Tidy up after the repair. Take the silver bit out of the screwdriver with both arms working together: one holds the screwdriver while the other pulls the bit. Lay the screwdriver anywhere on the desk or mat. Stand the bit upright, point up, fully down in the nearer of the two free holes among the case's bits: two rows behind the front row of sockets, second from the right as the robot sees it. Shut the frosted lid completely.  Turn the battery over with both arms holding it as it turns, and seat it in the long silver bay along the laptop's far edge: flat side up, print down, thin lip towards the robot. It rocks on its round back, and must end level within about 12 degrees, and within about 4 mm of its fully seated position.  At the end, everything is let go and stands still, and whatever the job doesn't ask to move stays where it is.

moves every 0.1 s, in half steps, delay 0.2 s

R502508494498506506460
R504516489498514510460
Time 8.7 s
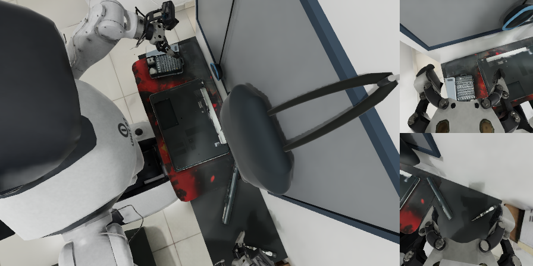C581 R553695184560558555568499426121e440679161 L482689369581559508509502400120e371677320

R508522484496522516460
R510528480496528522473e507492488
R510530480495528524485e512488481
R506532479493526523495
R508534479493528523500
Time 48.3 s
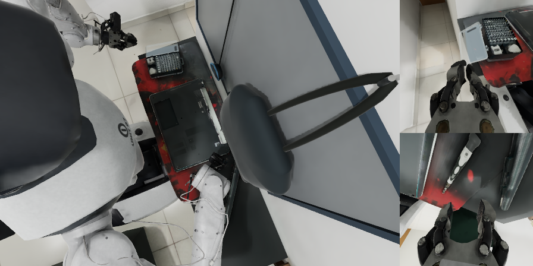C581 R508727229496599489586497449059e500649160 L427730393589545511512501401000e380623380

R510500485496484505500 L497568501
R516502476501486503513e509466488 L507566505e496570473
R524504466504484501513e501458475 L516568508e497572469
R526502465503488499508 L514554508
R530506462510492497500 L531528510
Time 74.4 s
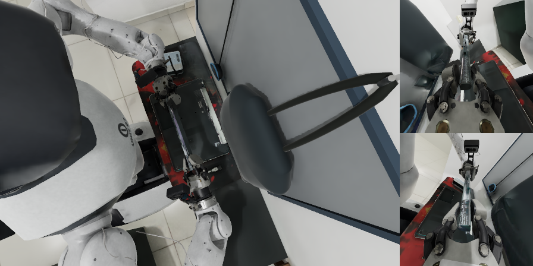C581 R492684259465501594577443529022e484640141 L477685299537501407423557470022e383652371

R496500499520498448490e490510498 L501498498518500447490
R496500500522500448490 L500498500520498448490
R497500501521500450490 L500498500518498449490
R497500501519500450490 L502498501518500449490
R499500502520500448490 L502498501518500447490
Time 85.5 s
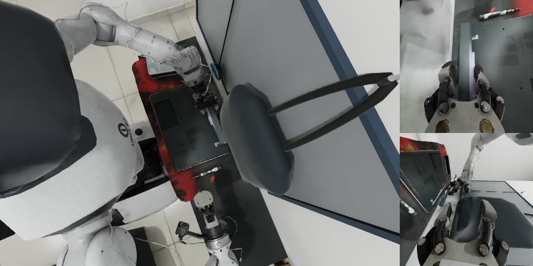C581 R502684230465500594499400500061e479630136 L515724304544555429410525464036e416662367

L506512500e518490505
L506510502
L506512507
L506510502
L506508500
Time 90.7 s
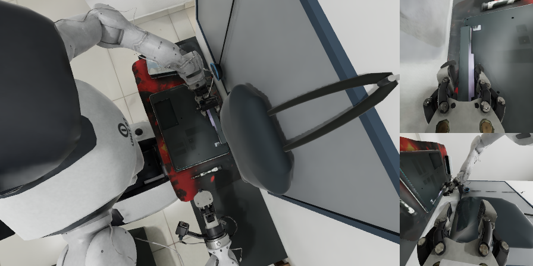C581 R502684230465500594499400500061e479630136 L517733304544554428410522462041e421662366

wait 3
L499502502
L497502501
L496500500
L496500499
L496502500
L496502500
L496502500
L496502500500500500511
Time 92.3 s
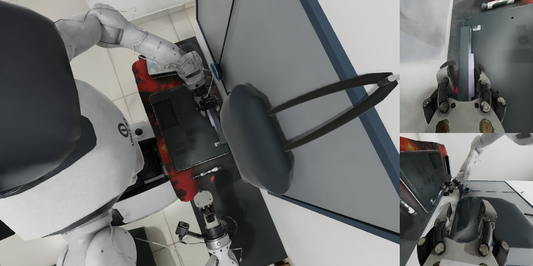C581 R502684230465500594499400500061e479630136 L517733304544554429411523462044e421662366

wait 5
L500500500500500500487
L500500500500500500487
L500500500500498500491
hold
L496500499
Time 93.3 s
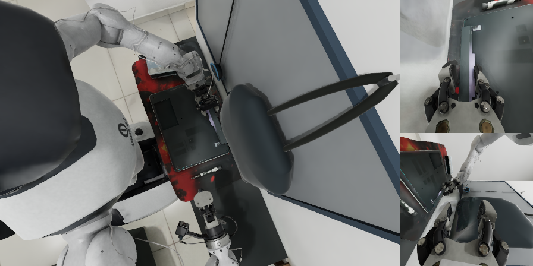C581 R502684230465500594499400500061e479630136 L517733304544554429411523462035e421662366

L496500499
hold
hold
L496500499500500500511
L496500499500500500511
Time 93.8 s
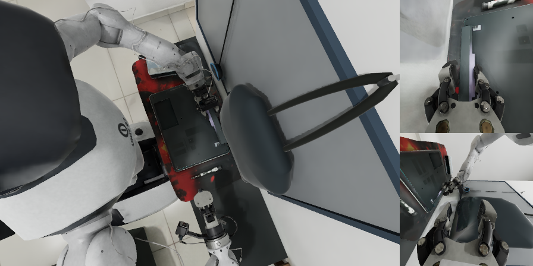C581 R502684230465500594499400500061e479630136 L517733304545554429411523461035e420662366

L498500499500500500508
hold
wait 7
L500494500
L500486500
L500476500
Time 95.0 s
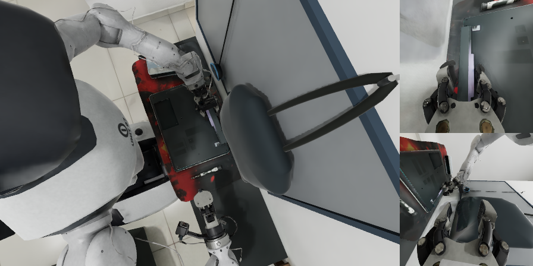C581 R502684230465500594499400500061e479630136 L516733304545554429411523461044e420662366

L502468501
L494458498
L487450495
L471446487
L460444482
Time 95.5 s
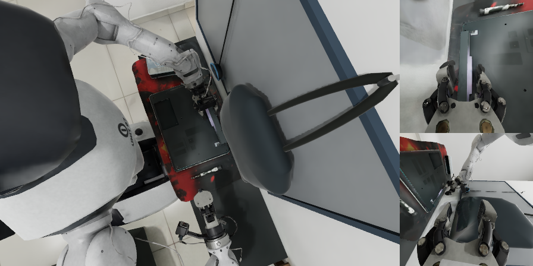C581 R502684230465500594499400500061e479630136 L514728304544555429410522461045e417659369

L454444480
L454444480
L475464488
L493484495
L506494502
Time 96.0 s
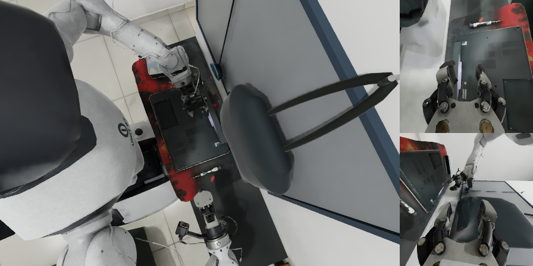C581 R502684230465500594499400500061e479630136 L504717300544555429410522461045e408654374

L506494502
L507494503
L507494503
L506496502
L504496501
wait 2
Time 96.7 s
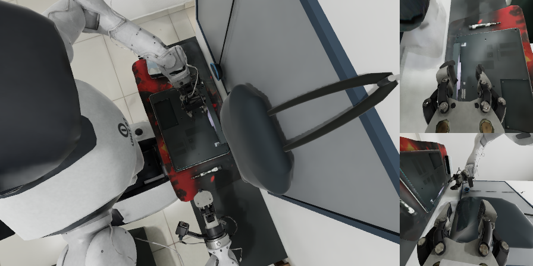C581 R502684230465500594499400500061e479630136 L503715299544555429411523461045e407653374

hold
hold
hold
hold
hold
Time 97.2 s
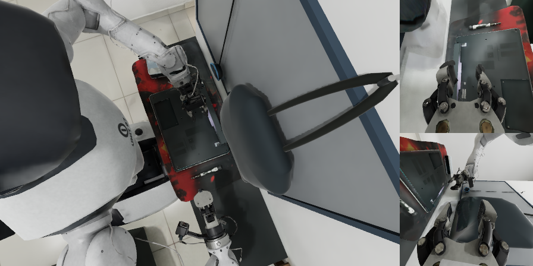C581 R502684230465500594499400500061e479630136 L503715299545555429411523461045e407653374

hold
hold
hold
hold
hold
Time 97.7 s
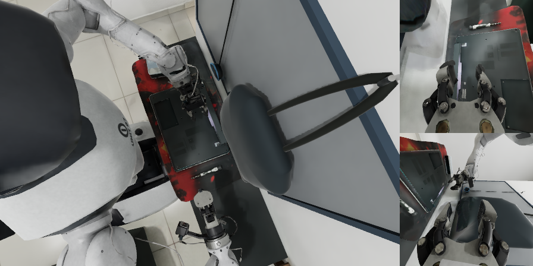C581 R502684230465500594499400500061e479630136 L503715299545555429411523461045e407653374

done
